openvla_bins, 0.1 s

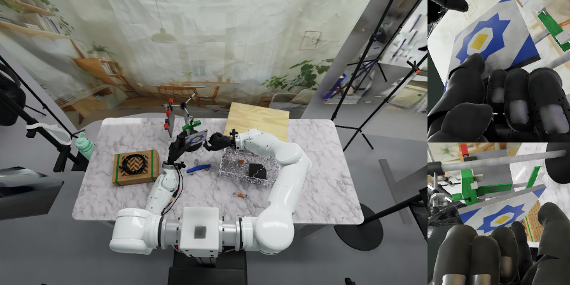R -21 -7 1253, -51 4 86, 86 -5 52, 30, tips 0 -124 193, 17 -152 190, 11 -119 113, 15 -111 103, 21 -115 96. L -133 -7 1228, 90 -43 -4, -40 -87 30, 6, tips -17 148 195, -13 150 194, -11 118 119, -7 115 105, 2 117 92. Camera 1289, -1 -52 -85

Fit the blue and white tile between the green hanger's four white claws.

128 128 128 128 128 128 91 128 128 128 128 128 128 128 128 128 128 128 128 128 128 128 128 128 130 128 128 128 0 128 128 128 128 128 128 128 128 128 128 128 128 128 128 128
